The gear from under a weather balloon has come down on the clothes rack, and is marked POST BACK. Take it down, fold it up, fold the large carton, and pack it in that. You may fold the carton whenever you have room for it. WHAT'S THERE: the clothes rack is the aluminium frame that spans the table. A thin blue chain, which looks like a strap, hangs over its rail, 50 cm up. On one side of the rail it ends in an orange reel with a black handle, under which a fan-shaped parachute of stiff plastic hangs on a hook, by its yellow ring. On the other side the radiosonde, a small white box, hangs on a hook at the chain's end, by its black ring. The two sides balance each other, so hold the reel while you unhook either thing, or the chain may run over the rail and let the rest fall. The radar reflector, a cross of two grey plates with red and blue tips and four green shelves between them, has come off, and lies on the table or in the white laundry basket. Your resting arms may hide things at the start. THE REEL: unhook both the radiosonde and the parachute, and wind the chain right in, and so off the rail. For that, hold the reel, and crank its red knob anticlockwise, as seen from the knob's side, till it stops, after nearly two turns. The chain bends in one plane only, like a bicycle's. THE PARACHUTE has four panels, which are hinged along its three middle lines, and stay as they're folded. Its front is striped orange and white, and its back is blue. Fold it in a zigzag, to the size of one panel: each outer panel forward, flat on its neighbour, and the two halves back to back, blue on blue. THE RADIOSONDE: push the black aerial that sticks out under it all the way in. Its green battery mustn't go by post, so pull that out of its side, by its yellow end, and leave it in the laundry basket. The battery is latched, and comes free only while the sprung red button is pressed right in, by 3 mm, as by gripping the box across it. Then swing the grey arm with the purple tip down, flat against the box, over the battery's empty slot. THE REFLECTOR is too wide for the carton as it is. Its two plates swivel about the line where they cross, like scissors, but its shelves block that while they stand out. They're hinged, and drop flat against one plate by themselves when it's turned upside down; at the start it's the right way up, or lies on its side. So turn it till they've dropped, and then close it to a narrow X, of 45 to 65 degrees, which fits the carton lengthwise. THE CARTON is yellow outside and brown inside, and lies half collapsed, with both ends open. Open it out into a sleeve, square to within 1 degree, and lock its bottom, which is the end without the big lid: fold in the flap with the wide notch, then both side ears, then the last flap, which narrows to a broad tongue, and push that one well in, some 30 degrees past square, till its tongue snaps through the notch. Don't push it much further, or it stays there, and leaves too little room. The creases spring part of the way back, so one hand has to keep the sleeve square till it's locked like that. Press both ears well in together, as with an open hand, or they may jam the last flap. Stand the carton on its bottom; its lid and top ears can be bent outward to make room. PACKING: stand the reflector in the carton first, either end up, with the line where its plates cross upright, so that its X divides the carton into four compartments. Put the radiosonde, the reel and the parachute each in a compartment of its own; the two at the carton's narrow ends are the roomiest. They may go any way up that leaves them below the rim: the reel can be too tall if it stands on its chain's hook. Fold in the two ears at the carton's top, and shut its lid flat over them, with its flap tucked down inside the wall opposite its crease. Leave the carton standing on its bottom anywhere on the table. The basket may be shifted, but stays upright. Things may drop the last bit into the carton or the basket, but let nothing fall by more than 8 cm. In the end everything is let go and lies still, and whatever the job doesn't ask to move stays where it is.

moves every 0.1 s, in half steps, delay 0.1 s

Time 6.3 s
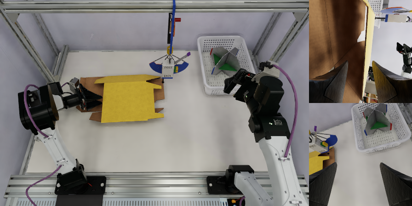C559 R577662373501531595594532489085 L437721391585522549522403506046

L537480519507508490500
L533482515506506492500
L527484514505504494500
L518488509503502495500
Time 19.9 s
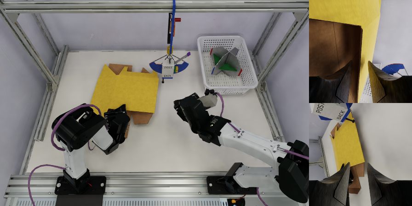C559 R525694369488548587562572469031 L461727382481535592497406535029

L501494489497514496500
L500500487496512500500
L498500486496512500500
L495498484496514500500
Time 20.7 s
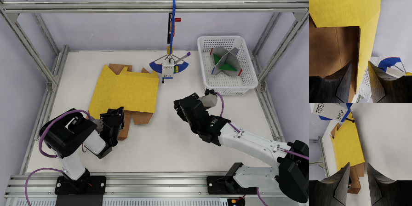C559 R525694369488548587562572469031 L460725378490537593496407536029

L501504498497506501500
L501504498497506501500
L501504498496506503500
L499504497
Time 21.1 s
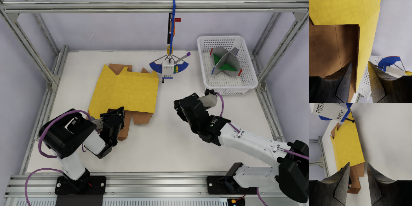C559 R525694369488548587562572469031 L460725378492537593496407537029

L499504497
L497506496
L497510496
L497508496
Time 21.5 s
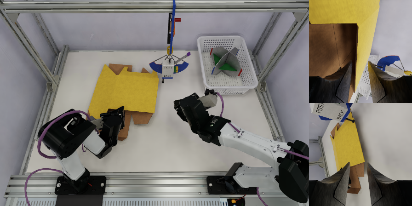C559 R525694369488548587562572469031 L461724378492536593496407536029

L497510496
L497510496
L497510496
L497510496
L497510496
L497508496
L496508498
L498506499
hold
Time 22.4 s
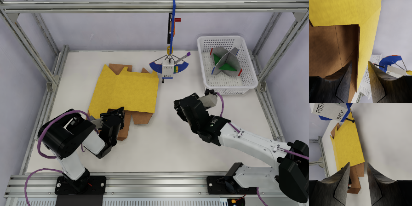C559 R525694369488548587562572469031 L460725378493537592497407537029

hold
hold
L498504499500500500470
L496506498498498499470
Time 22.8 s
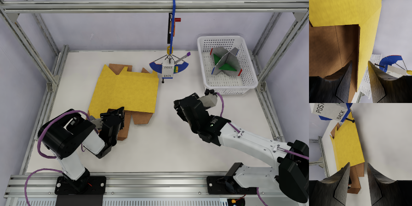C559 R525694369488548587562572469031 L461725378493538592498407538025

L496514495496498500480
L495522493494498499500
L494530495492498498500
L493538496489498499500
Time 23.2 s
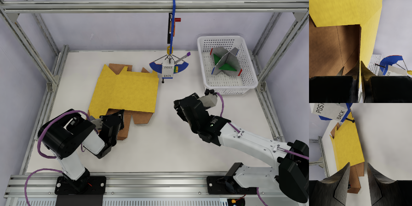C559 R525694369488548587562572469031 L460726377493538592498408538000

L495538504492498498500
L498530512496500495500
L502518522498500495500
L508504529504500493500
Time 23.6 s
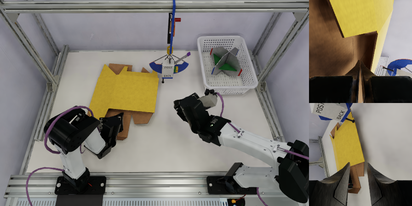C559 R525694369488548587562572469031 L458733377492544589501410544000

L514494534506500492500
L517492533506500492500
L513496531505500494500
L511496531505500494500
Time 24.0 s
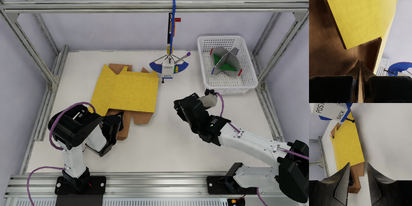C559 R525694369488548587562572469031 L459734379492544589499410544000

L511498526505500496500
L510496521
L510492516506500497500
L508492515
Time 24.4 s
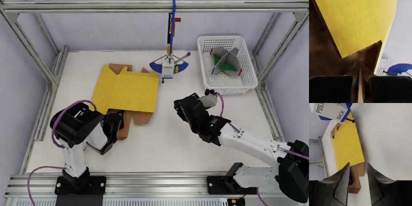C559 R525694369488548587562572469031 L459734381493544589498410544000

L508492515
L509494514
L507494513
L509494514
L509494514
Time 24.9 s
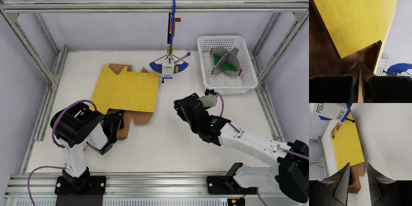C559 R525694369488548587562572469031 L459734381493544589498410544000

L507494513
L507494513
L507492513
L507494513
L507494513
L507494513
L507494513
L507494513
L507494513
L507494513
L504494509
L502496505
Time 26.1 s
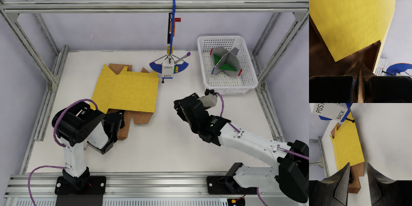C559 R525694369488548587562572469031 L460734383493543590497410543000

hold
L499494502500500500540
L499490502500500500540
L501486503502500501540
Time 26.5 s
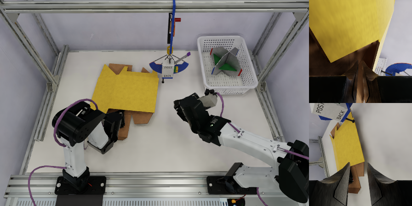C559 R525694369488548587562572469031 L460733383493542591496409541020

L497494496498500504520
L497494496496500503516
L496494495495500504510
L497496494495500506500
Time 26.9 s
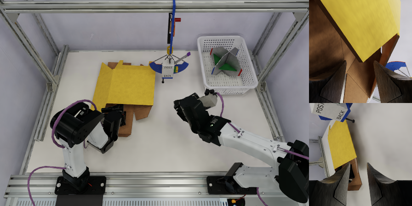C559 R525694369488548587562572469031 L461730384494539592495408539053

L496494495495500504500
L497494496
L497494496
L498496499
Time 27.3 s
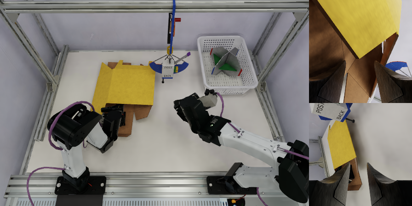C559 R525694369488548587562572469031 L460730384493540591497409540055

L498494499
L498494499
L498494499
L498494499
L498496499
L498494499
L498496499
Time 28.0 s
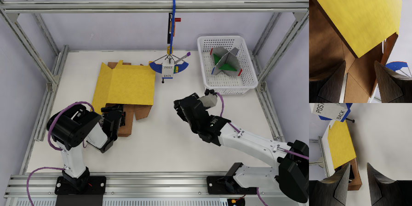C559 R525694369488548587562572469031 L460730384493541591497409541055

L498496499
L498494499
L498494499
L498496499
L498496499
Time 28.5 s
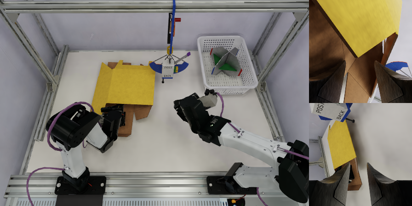C559 R525694369488548587562572469031 L460730384493541591497409541055

L498494499
L498494499
L498496499
L498496499
L500496500
L498494499
L498494499
L498494499
L498496499
L500496500
L499488493500500500460
L500482487500500500460
L500472482500500500460
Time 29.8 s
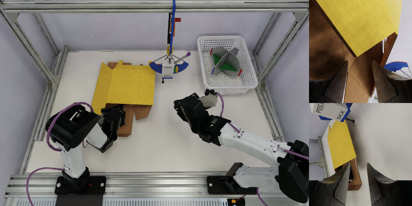C559 R525694369488548587562572469031 L460729384493541591497409541031

L501472476500498500482
L497472471496498503488
L494470468494498503500
L488462471493498505500
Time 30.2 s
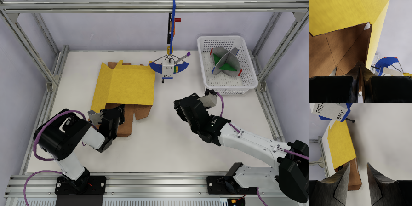C559 R525694369488548587562572469031 L461721383495538592496407538000

L487458473492498507500
L477454479493506523500
L472450485491516538500
R461520489 L462440491492530559500
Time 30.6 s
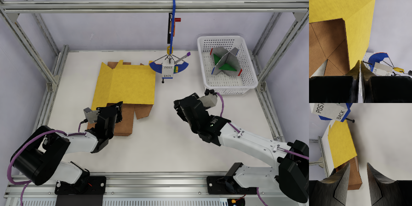C559 R525694369488548587562572469031 L460710380495536593499407536000

R422542480501502498500 L456432498492540572500
R388562473 L454440494493550582500
R380554480505510503500 L456452489492558588500
R382530493511516510500 L448474482497562589500
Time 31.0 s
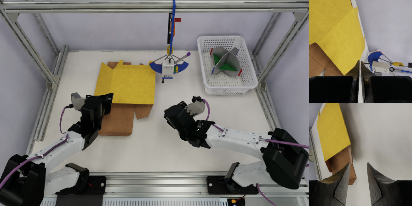C559 R513707362487554583569566468031 L450694382497531595529409531000

R377510502516520517500 L446482479502566587500
R389520510520518517500 L444482478510570584500
R404540516524518515500 L448474478515576580500
R437548535531516514500 L454462481520580578500
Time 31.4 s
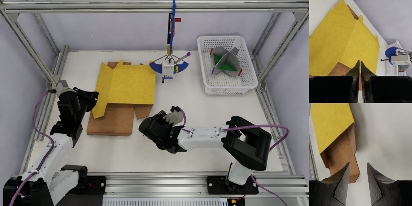C559 R495717359489552585568566468031 L435690380504531595567428521000

R455544551539514516500 L456454481524582575500
R470508550536512518500 L458454481527584575500
R485482537528508515500 L458460481525586574500
R495464527520508510500 L484478483517568554500
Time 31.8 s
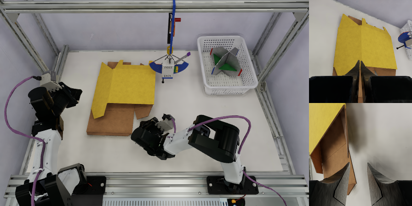C559 R488728362490543590565571474031 L421682379520527594590456493000

R501464521514508507500 L512490486510552532500
R507474517510506503500 L534504486504536513500
R509480514508506502500 L531506492501524503500
R509482514506506501500 L524502497500516500500
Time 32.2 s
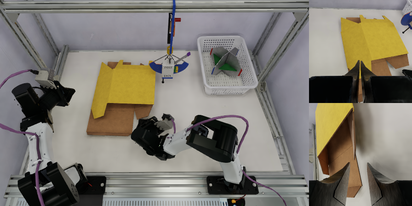C559 R486726364489538592562575476031 L418680378534527590593474473000

R510484512505506498500 L519502498499512497500
R511486513505506498500 L516502499499510497500
R511486513505506498500 L516500499500510496500
R512486511505506498500 L516500499498510495500
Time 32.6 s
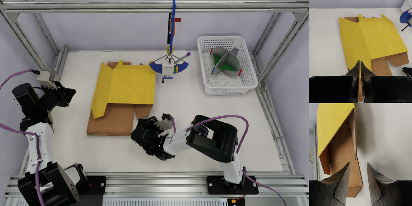C559 R486726364489538592561575477031 L419680377536527589592476471000

R512486511505506498500 L516502499498510495500
R512486511505506498500 L515502501498510495500
R511486513505506498500 L515502501498508495500
R511486513505506498500 L515502501497508496500
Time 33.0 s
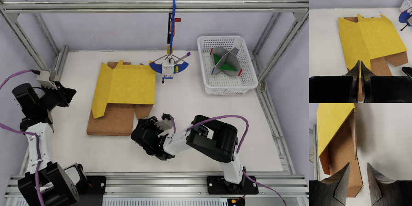C559 R486726364489538592561575477031 L419680377536527589592475470000

R511486510505506498500 L515502501497508496500
R509488509504504500500 L513502500497508496500
R509488509 L512500502500506496500
R507488508 L512500502500506496500
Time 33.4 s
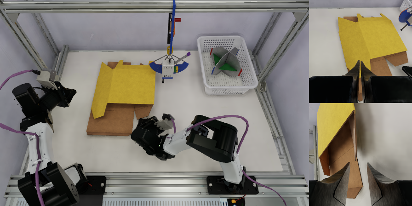C559 R486725364490537592561575477031 L419680377537527589592475470000

R509490509 L514500503500508496500
R509490509 L512500502500508496500
R509490509 L512500502500506496500
R509490509 L514500503500508496500
R509490509 L514500503500508496500
R509490509 L512500502500508496500
R508490506 L512500502500508496500
R506490505 L514500503500508496500
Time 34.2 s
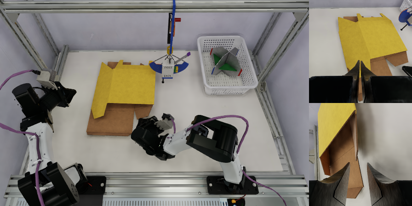C559 R486725364489537592561576477031 L419680377537527589592475470000

R506490505 L514500503500508496500
R508490506 L514500503500508496500
R508490506 L514500503500508496500
R508490506 L514500503500508496500
R506490505 L510500503500506496500
R505490507 L508498502
R504490505 L506496501
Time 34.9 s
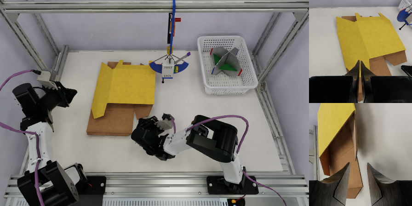C559 R487725364490537593562575477031 L420680377539527588591474468000

R504490505 L504496502
R504490505 L504496502
R504490505 L504496502
R504490505 L504496502
R507494513504504502500 L502496501
R509496522507504504500
R509498530509504505500
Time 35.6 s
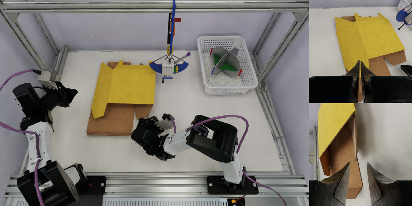C559 R487725365490536593561576477031 L420680377539527588591474467000

R509502534512504504500
R504508531512502502500
R500512531512502499500
R498512530512500499500
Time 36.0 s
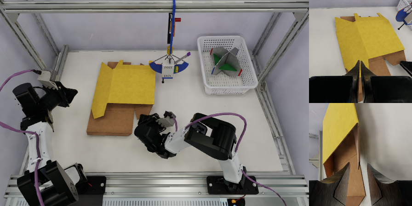C559 R488724369491531595559578480031 L420680377540527588591474467000

R497506532512500499500
R495504536511500501500
R495502536508500502500
R491502534506498501500
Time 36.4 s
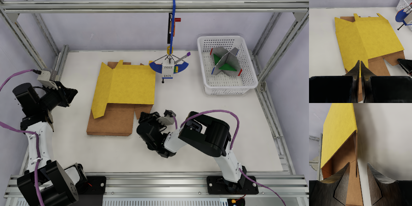C559 R489726374492527596559579483031 L420680377540526588591473467000

R487500534505498503500
R482498536505496503500
R477500535504494505500
R477500527503494504500
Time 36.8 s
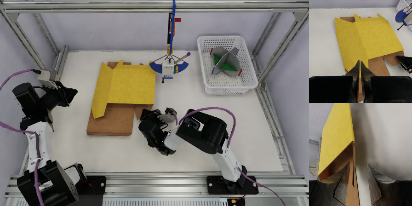C559 R490727378494524597560578484031 L420680377540526588591474467000

R476500524503492504500
R476500521503492504500
R475500523502492505500
R476500524502492505500
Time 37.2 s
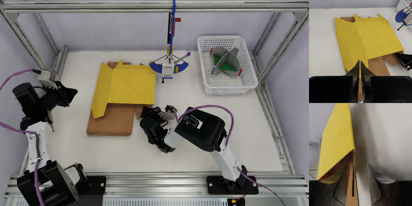C559 R491727382495523597560579485031 L420680377540526588591474467000

R476500524502492505500
R477500527503494504500
R477500522503494504500
R477500513501494503500
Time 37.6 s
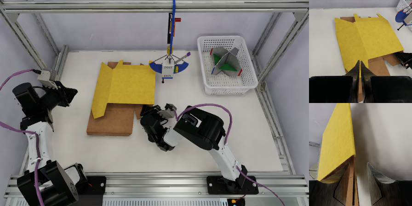C559 R490727384494522597560579485031 L420680377540526588591474467000

R478500509500492504500
R478500507500494504500
R478498507500494504500
R478498507500494504500
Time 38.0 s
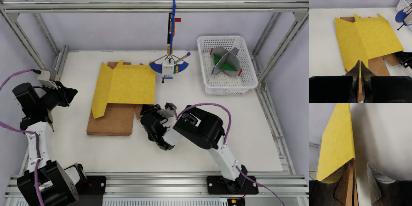C559 R490727385494522597560579485031 L420680377540526588591474467000

R481498506500494504500
R481500506500494504500
R481500506501494503500
R481500506500494504500
R481500506500494504500
R481500506500494504500
R481500506500494504500
R481500506500494504500
R481500506500494504500
R481500506500494504500
R482500504501494503500
R487500503
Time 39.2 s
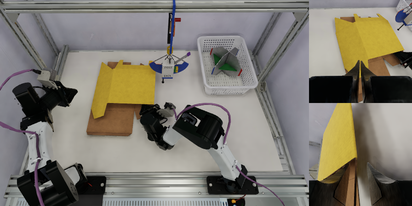C559 R489727385493522597559580486031 L420680377540526588591474467000

R493498501
R496498503
hold
hold
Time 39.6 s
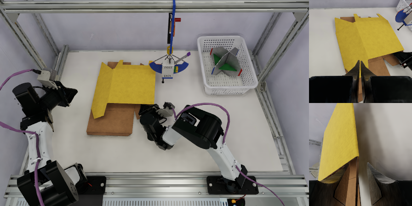C559 R488727385491522597559580487031 L420680377540526588591474467000

hold
R497500501500500500469
R497500501500500500469
R500500500500500500480
R503506499
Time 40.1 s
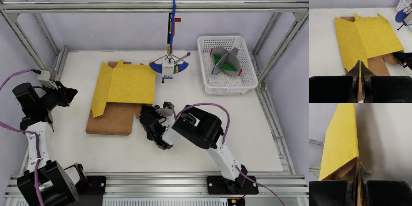C559 R487726386490521597558581488003 L420680377540526588591474467000

R505506498
R505506498
R505506498
R504508497
R504506497
R504506497
R505506498
R505506498
R505506498
R505506498
R505506498
R505506498
R505506498
R504506497
R504506497
R504506497
R504506497
R504506497
R504506497
R505506498
R504506500
R505506498
R505506498
R504506497
R505506498
R504506497
R505506498
R508502497507492486498
R513498497517486475498
R517494493520476461498
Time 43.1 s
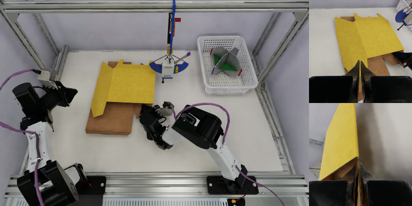C559 R487726386490520597559580490003 L420680377540526588591474467000

R517492489518472453498
R515488485514470447498
R513484480511468440498
R516486477511464436498
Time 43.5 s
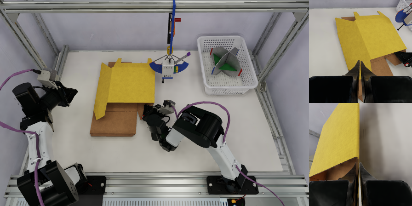C559 R490725385483515597571570502003 L420680377540526588591474467000

R521488477509462435498
R526492480512458438498
R529494479513456439498
R533496479515454440498 L504502500499502502500
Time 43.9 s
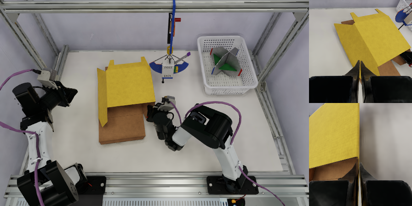C559 R494722383472516595585550517003 L420680377540526588591474467000

R534500477517452441498 L509504500499504502500
R535502475520450443498 L529508497504518502500
R534504473521450446498 L547512495504530505500
R539506473523448451498 L569520493508544506500
